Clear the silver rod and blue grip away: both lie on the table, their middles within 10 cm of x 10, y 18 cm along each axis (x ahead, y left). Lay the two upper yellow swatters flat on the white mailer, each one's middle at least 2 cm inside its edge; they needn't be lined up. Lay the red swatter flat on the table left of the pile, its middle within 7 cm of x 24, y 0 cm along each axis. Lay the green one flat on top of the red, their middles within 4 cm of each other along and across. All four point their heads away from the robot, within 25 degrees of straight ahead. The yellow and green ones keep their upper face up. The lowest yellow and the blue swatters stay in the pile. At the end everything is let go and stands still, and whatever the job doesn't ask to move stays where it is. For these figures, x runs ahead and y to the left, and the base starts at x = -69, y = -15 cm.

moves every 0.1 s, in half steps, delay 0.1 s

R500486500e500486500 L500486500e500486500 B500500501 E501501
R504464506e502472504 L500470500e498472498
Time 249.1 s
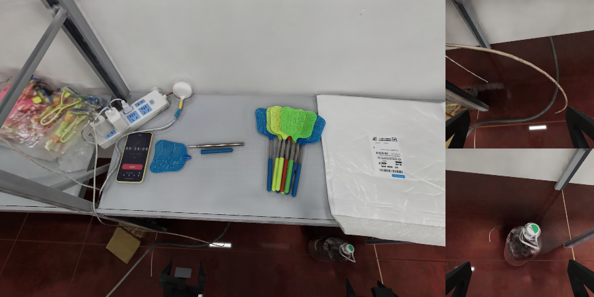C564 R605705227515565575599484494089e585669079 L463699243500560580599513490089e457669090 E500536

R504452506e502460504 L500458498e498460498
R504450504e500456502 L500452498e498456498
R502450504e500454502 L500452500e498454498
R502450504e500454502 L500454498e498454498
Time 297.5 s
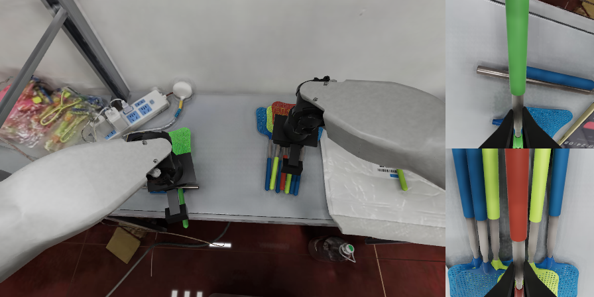C564 R536633316504599512402502520008e606545235 L466632292496599515403500477008e398534213 E500558

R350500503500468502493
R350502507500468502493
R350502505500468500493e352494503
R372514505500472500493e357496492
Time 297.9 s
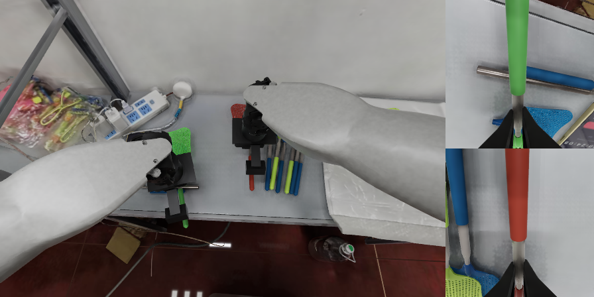C564 R511634317501599513400501500004e585545238 L466632292496599515403500477008e398534213 E500558

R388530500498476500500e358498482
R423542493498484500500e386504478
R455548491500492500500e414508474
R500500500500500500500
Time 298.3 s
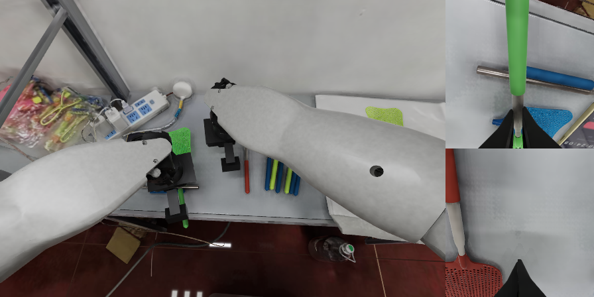C564 R495638320499599514401500488000e565544237 L466632292496599515403500477008e398534213 E500558

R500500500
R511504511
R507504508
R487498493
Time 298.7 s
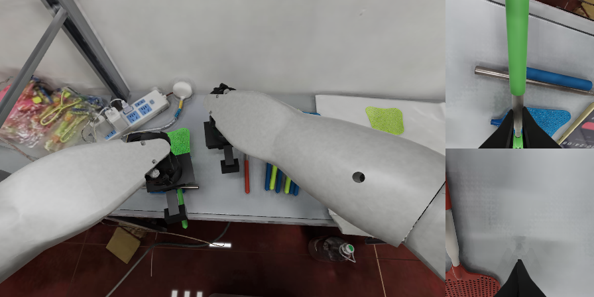C564 R496640320499599513401501489000e562545236 L466632291496599515403500477008e398534212 E500558

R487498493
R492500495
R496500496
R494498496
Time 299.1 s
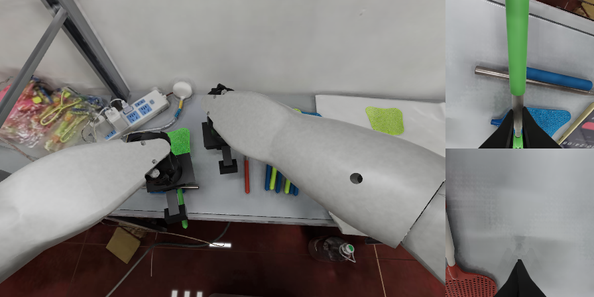C564 R495640319499599513401501488000e561545236 L466632291496599515403500477008e398534213 E500558

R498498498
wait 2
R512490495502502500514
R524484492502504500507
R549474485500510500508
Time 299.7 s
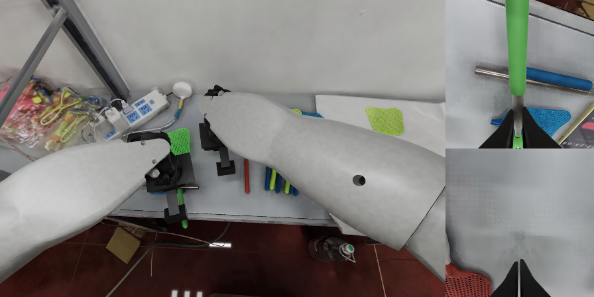C564 R493638318498599514401500487005e564545236 L466632291496599515403500477008e398534213 E500558

R579470485500516498500
R581468483500516500510
R577472481500514498508
R555492486500510500507
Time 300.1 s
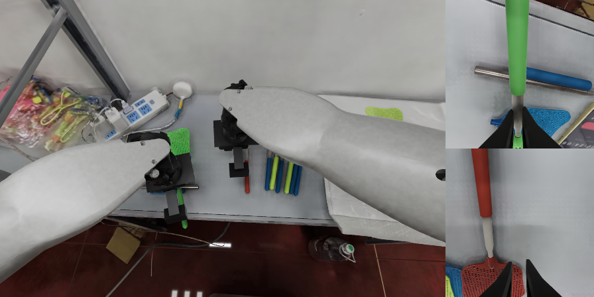C564 R504632315500599515400500497015e581547237 L465632291496599515403500477008e398534212 E500558

R540510493500508500500
R518518497
R504518498
R500510500
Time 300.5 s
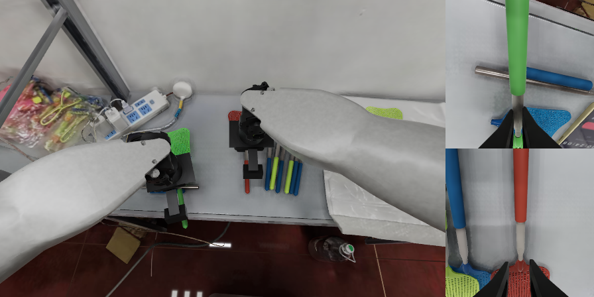C564 R512633314501599515400500502019e589548237 L466632291496599515403500477008e398534213 E500558

hold
hold
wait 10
R498514500
R496530502498500500500
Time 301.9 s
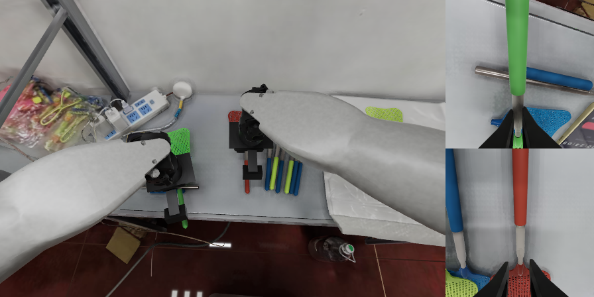C564 R512634315501599515400500502019e588549236 L466632291496599515403500477008e398534213 E500558

R498536500
R498534498
R498526500
R500522502
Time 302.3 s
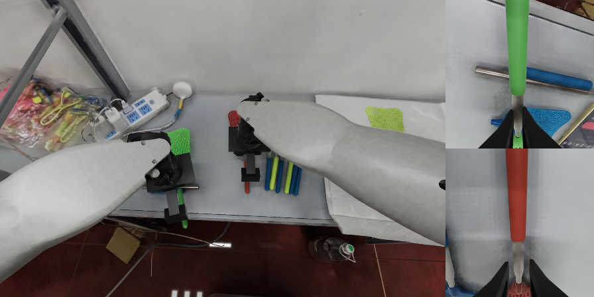C564 R511641315500599514400500502019e583550235 L466632291496599515403500477008e398534213 E500558

R500512500500500500481
R498502498500500500481
R500502498498500500493
R502502498498500500493
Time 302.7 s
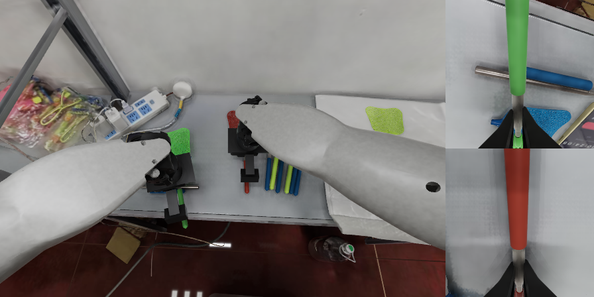C564 R511643315500599514400500502008e582550235 L466632291496599515403500477008e398534213 E500558

R502502498500500500493
R504490498
R502478498
R500456500
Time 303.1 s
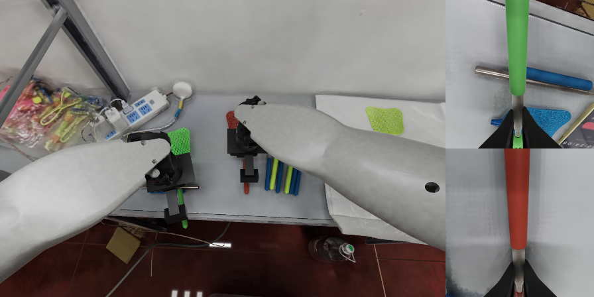C564 R510643315500599514400500501008e581550235 L466632291496599515403500477008e398534213 E500558

R506442506
R507448508
R507454512
R507474508
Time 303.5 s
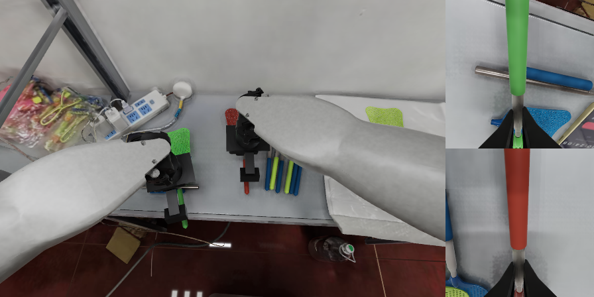C564 R510636313500599513400500500008e586549236 L466632291496599515403500477008e398534213 E500558

R502486504
R502492504
R502492504
R502492504
R502492504
R502492504
R502494504
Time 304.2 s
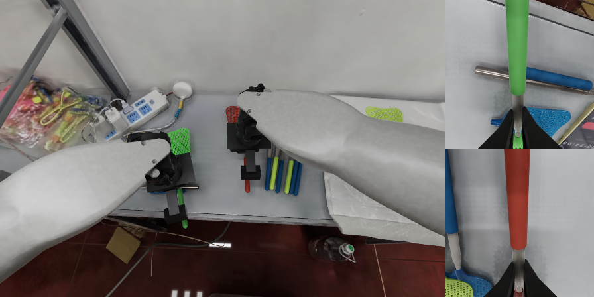C564 R510634314500599513400500501008e587548236 L466632291496599515403500477008e398534213 E500558

R502494502
R502496500
hold
hold
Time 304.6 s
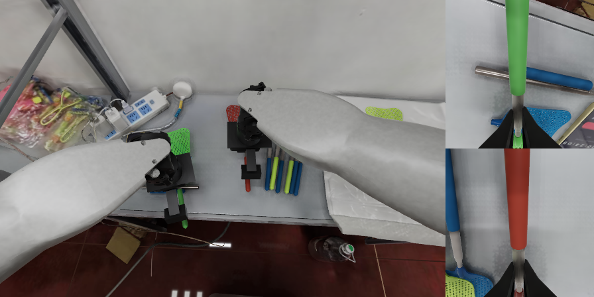C564 R511634314500599513400500501008e586548237 L466632291496599515403500477008e398534213 E500558

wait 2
R484500503498496500493
R468502506498494500493
R438504508496486500493
R404504507494480500493
R406514506494482500493
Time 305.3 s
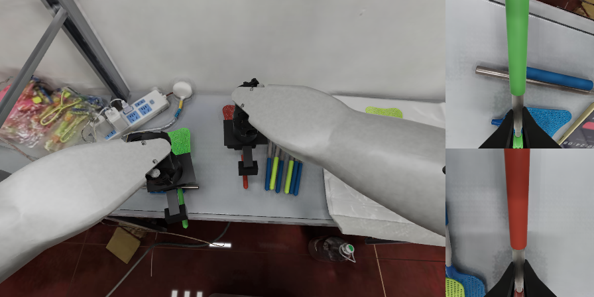C564 R507635316500599511400501497008e579547237 L466632292496599515403500477008e398534213 E500558

R416524506496484500493e367480487
R452532501498490498493e397490483
R476534498e422498479
R490528495
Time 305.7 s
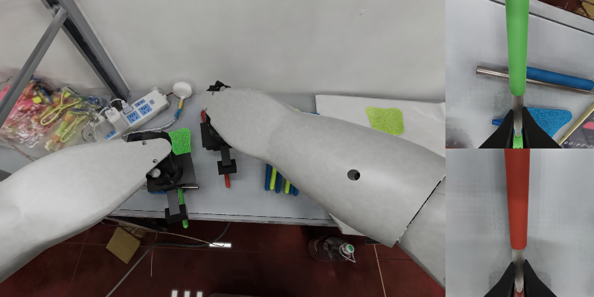C564 R493640318499600509401500488008e559544236 L466632292496599515403500477008e398534213 E500558

R500526494
R499518492498498498515
R502508494498498498515
R495504492498498500512
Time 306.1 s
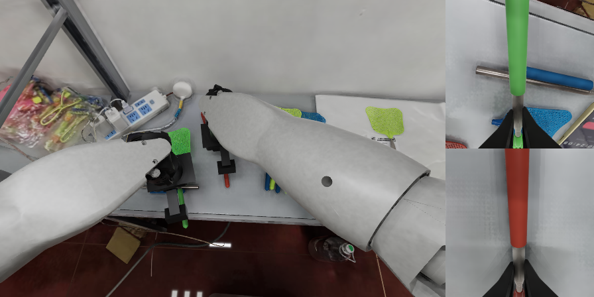C564 R494643319499600509401500488015e553544234 L466632292496599515403500477008e398534213 E500558

R498504494
R498504494
R497502492
R495502492
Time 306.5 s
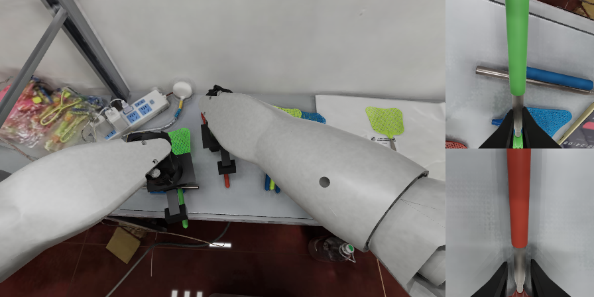C564 R494643319499600509401500488021e552544233 L466632292496599515403500477008e398534213 E500558

R498500496
hold
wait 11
R500482500
R500462500
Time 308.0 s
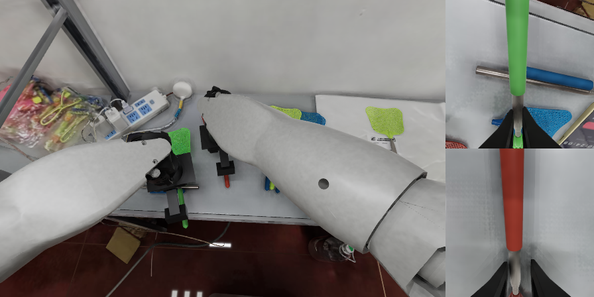C564 R493643318500600509401501487021e554545234 L466632292496599515403500477008e398534213 E500558

R514440501502504502500
R539428507504508500500
R587444510506518500500
R623464512508526499500
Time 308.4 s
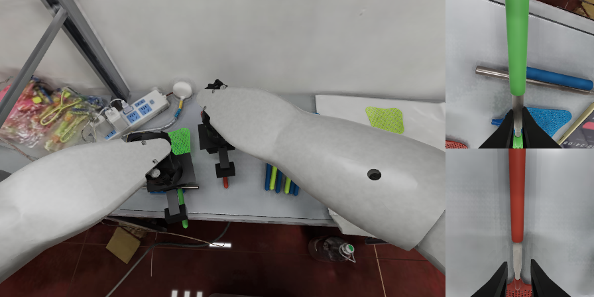C564 R495635314499600508401500489021e567546236 L466632292496599515403500477008e398534213 E500558

R651478506508532499496e664504501 L509496513498502500493
R664478499506534500500e670502490 L520496527498506500493
R660480493506534500500e659502483 L542494553500512498493
R656480491506532500500e649502476 L557488574502518498493
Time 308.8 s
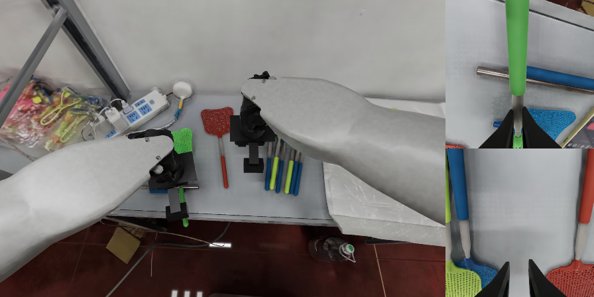C564 R512631316501599511400501503018e587547237 L466633292496599513402499479008e399535214 E500558

R628494497504526500500e611502476 L562484586502520498493
R598508503504520500500e573502479 L562484584502518500493
R553516506502510498500 L549488567502514500493
R511516507 L540490551500512500493
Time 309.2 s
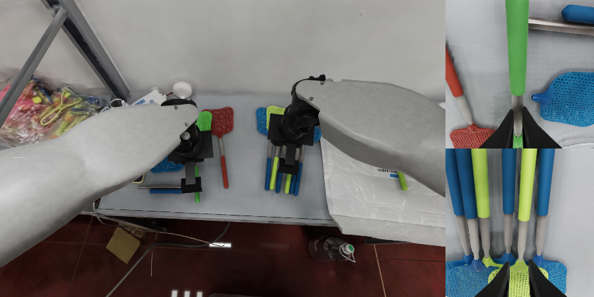C564 R537632316504599513402502520018e606548233 L478632308499599514400500492008e411537225 E500558

R482502503 L528494532500508500493
R482492503 L518494525500504500493
R492490505 L503494516
R496490506 L499494508
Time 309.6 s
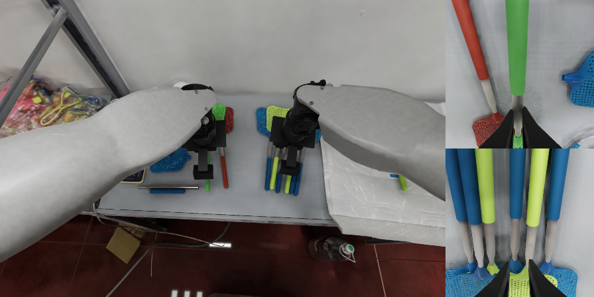C564 R538634316504599513402502521018e606549233 L484632314500599514400500498008e418538230 E500558

R496490506 L500494504
R496490506 L500496502
R498490504 L500496502
R498494502 L500494504
R498496502 L500494504
R500496502 L498496502
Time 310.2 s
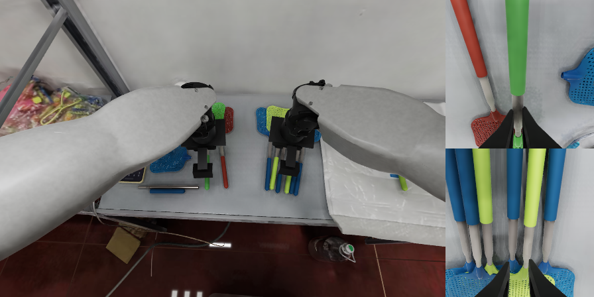C564 R537634316504599513402501520018e606549233 L484631315500599514400500498008e418538230 E500558

hold
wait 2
R490512501500504502500
R482526503500508502500
R482532503
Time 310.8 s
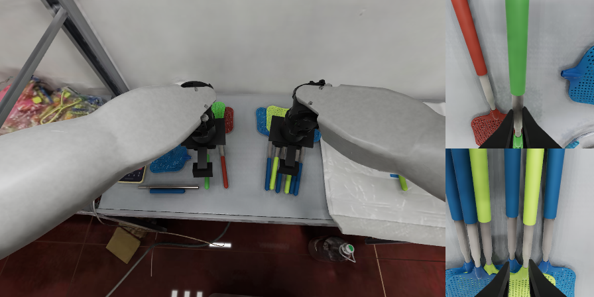C564 R537635317504599514403501522018e605549233 L484631315500599514400500498008e418538230 E500558

R482536497
R490532497
R500526500
R500514500500500500482
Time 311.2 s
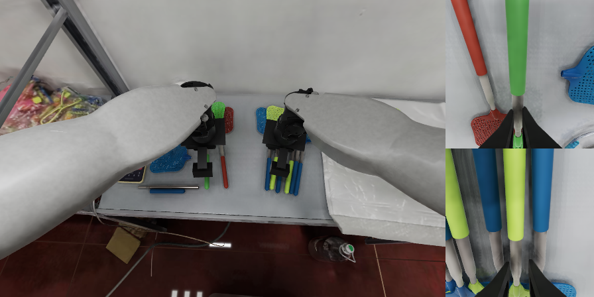C564 R534641318504599514403500524018e600551233 L484631315500599514400500498008e418538230 E500558

R500504498500500500482
R498500496500500500493
R498500496500500500493
R498500496500500500493
R498488496
R500476498
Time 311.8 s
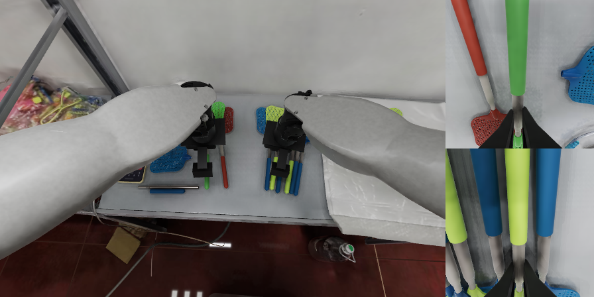C564 R535642318504599514403500524008e599551233 L484631315500599514400500498008e418538230 E500558

R500458500
R506444504
R508450505
R505456510
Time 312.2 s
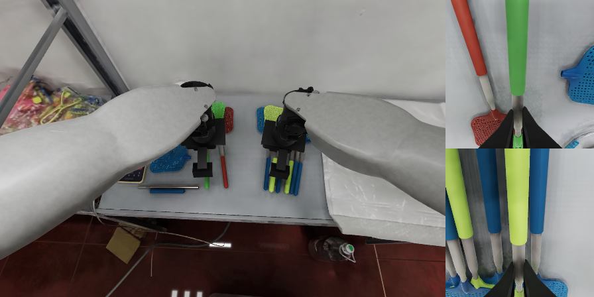C564 R533638315504599513403501523008e602551233 L484631315500599514400500498008e418538230 E500558

R502474506
R502488502
R502494502
R504494502
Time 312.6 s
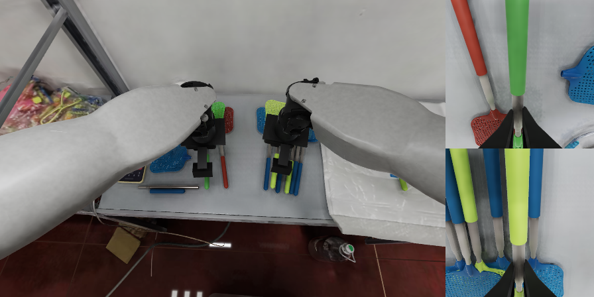C564 R533633316503599514403500523008e604549233 L484631315500599514400500498008e418538230 E500558

R502494502
R502494504
R500494502
R500496502
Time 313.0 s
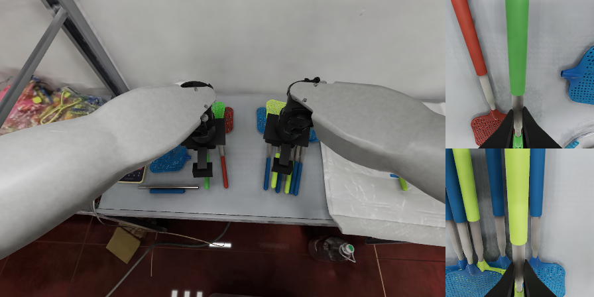C564 R534633316504599514403500523008e604549233 L484631315500599514400500498008e418538230 E500558

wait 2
R518498501498498500493
R536500499
R576500501498494500493
R604502503498492500493
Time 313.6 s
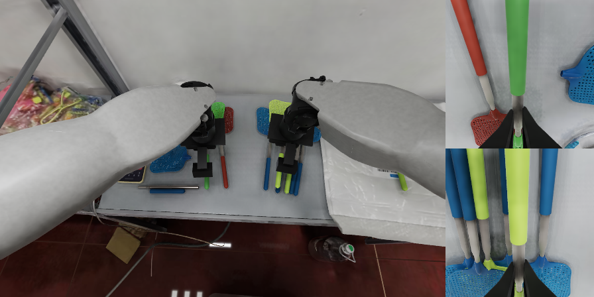C564 R537632316503599513402500522008e608548233 L484631315500599514400500498008e418538230 E500558

R633504503496492498493
R647504504496490498493 Le499484508
R646504502496490498493 L521498507498506500493e513484521
R642502502498490498493 L537492519496510500493
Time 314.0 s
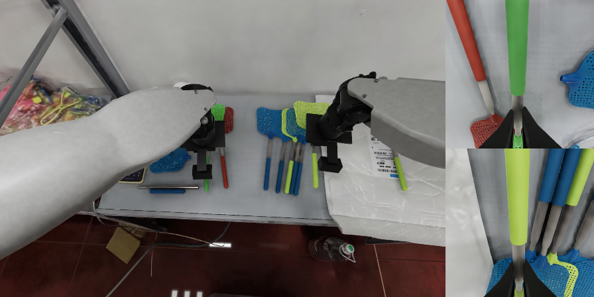C564 R557633316501599510401499515008e621546230 L484632314500599513400500498008e418537231 E500558

R616512502498490498493 L564498534494516498493
R594520500498492500493 L586512532492522497493
R554532498 L567526519494514498493
R520538497e497490508 L534538506
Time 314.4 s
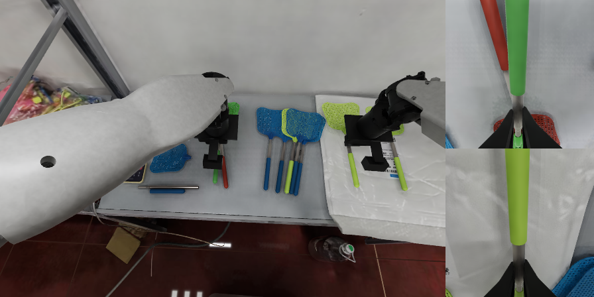C564 R583636317501600509400500509008e634542225 L494634319502600508400501509008e428538237 E500558

R500534496e487492513 L506536502
R492522499 L488534499
R492510503500500500515 L492520495500500502514
R492508497498498500515 L500508496500500500510
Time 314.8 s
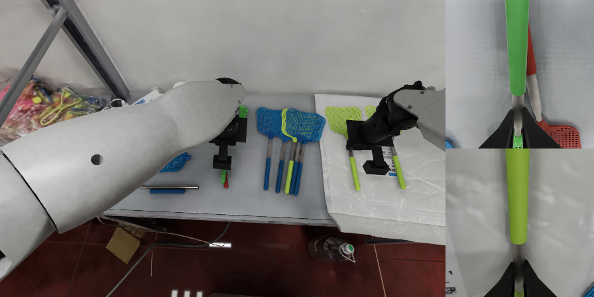C564 R586641317501600509400500509009e633541226 L497640320501600507401501511009e434541239 E500558

R494504496500498500512 L498502498500500500508
R500504498
R500504496
R500504496
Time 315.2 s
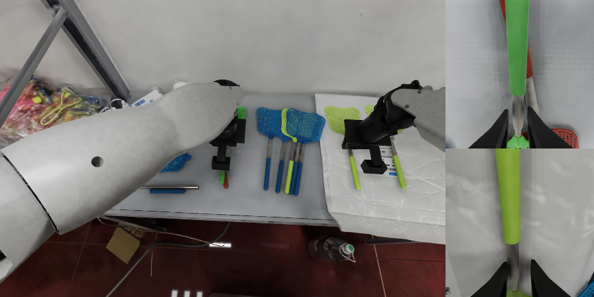C564 R585641317501600509400500509021e632541226 L497640320501600507401501510018e434541239 E500558

R500502496
hold
R502502498
hold
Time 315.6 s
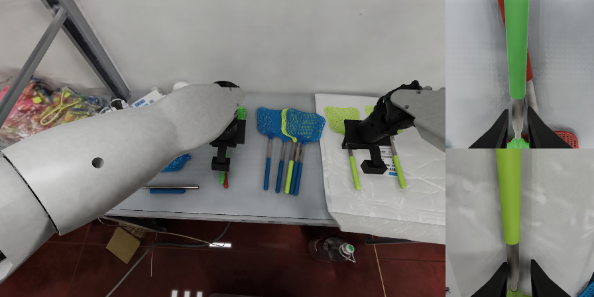C564 R585641317501600509400500508021e633541226 L497641320501600507401501511018e434541239 E500558

hold
R500482498 L500480500
R500464498 L500462500
R499434492 L502434494
R511414489 L491414493
R527402478502502502512 L486410477502498500514
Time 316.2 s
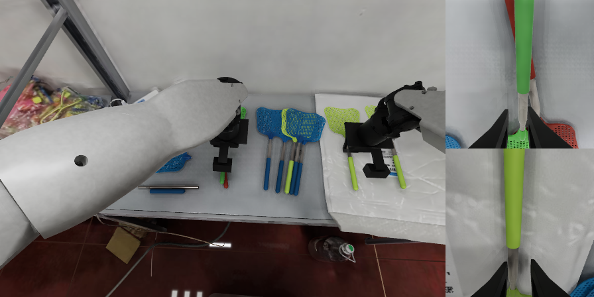C564 R583637313501600507400501507021e637539225 L498634317501600506401500511018e430538238 E500558

R537406463502502500512 L479416459502498500514
R535430459502502500511 L483438455500500498514e441458484
R530448468502502500505e552460476 L483454465500500500507e455462487
R521464478500502502505e535468485 L485466481500500502506
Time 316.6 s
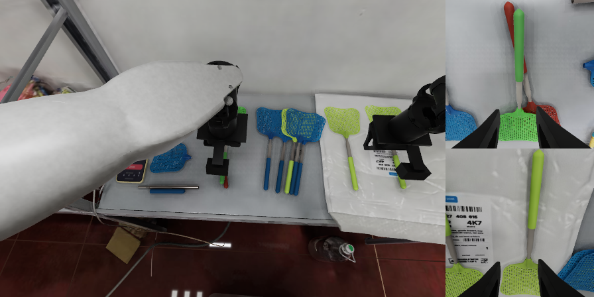C564 R588622308501600508400501507035e648533220 L496621310502600507401501511034e420532236 E500558

R509468487 L493468488
R504470504 L500480494
R498478506 L500490500
R498486506 L500494502
